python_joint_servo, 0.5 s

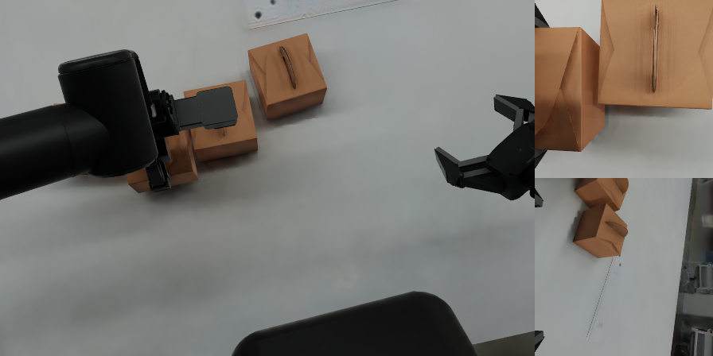R joints 39 -12 -24 -148 -8 45 42, 318 -260 188, 74 44 -51, 49 -87 -4, 102. L joints -92 37 -116 -110 50 63 -25, 391 157 82, 1 1 -100, -100 -2 -1, 93. Camera 148 39 1050, 17 -4 -98, -20 -98 0
right.servo_j([0.676, -0.214, -0.425, -2.591, -0.142, 0.787, 0.726])
right.gripper.move(0.102)
left.servo_j([-1.614, 0.639, -2.032, -1.928, 0.877, 1.098, -0.433])
left.gripper.move(0.093)

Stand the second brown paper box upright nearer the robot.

right.servo_j([0.858, -0.302, -0.273, -2.496, -0.151, 0.444, 0.688])
right.gripper.move(0.101)
left.servo_j([-1.511, 0.717, -1.899, -2.146, 1.016, 1.285, -0.218])
left.gripper.move(0.089)
